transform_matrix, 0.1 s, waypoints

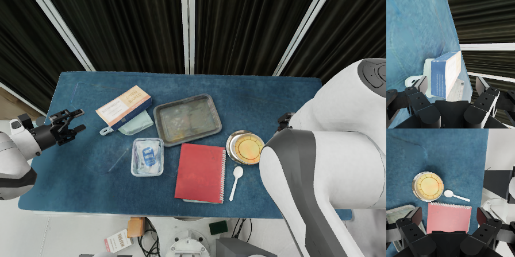R 333 -246 313, 2 -1 -100, -100 -2 -2, 85. L 496 369 122, 67 -63 -40, 29 -28 92, 76. Camera 178 -24 843, 38 -1 -93, 2 -100 1
right matrix: 0.019 -1.000 0.018 0.333 -1.000 -0.020 -0.008 -0.246 0.009 -0.018 -1.000 0.313; gripper: 0.085
left matrix: 0.685 0.291 0.668 0.496 0.729 -0.276 -0.627 0.369 0.002 0.916 -0.401 0.122; gripper: 0.076

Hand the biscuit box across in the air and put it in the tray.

left matrix: 0.685 0.292 0.667 0.519 0.728 -0.276 -0.627 0.349 0.001 0.916 -0.401 0.088
